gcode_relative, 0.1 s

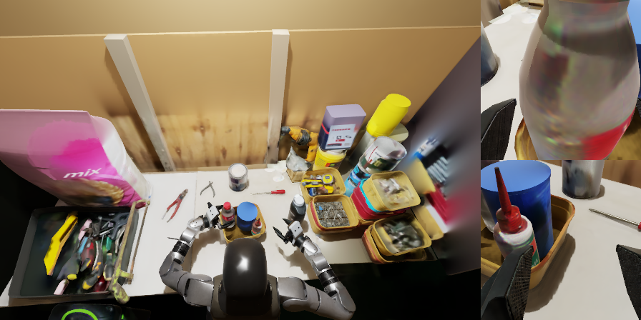R 275 -158 147, 74 61 -27, 64 -77 -1, 56. L 337 74 116, 48 -83 -29, -86 -50 0, 82. Camera -86 24 1065, 62 0 -78, 1 -100 1

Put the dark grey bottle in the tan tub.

T1 G91 G1 X-0.8 Y-2.7 Z-0.1 A-0.1 B-1.0 C-3.0 S56.1
T2 G91 G1 X-7.4 Y12.5 Z5.2 A0.0 B0.0 C0.0 S82.2
